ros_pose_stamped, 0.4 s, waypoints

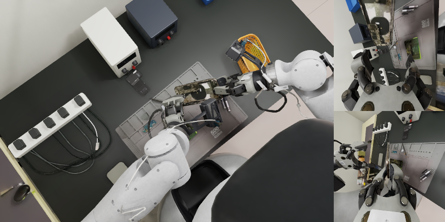R 307 -179 258, 46 71 -54, 24 -68 -69, 7. L 316 -54 252, 34 -47 -82, -86 21 -47, 92. Camera 237 59 1081, 13 -10 -99, -61 -79 0
right_pose: {position: {x: 0.3070, y: -0.1795, z: 0.2578}, orientation: {x: -0.877, y: -0.017, z: -0.268, w: 0.399}}
right_gripper: {position: 0.0074}
left_pose: {position: {x: 0.3161, y: -0.0540, z: 0.2518}, orientation: {x: -0.553, y: 0.776, z: -0.302, w: 0.001}}
left_gripper: {position: 0.0918}

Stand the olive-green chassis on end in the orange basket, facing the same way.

right_pose: {position: {x: 0.3071, y: -0.2523, z: 0.2708}, orientation: {x: -0.938, y: 0.021, z: -0.216, w: 0.270}}
right_gripper: {position: 0.0000}
left_pose: {position: {x: 0.3053, y: -0.0410, z: 0.1986}, orientation: {x: -0.614, y: 0.760, z: -0.211, w: -0.010}}
left_gripper: {position: 0.0924}
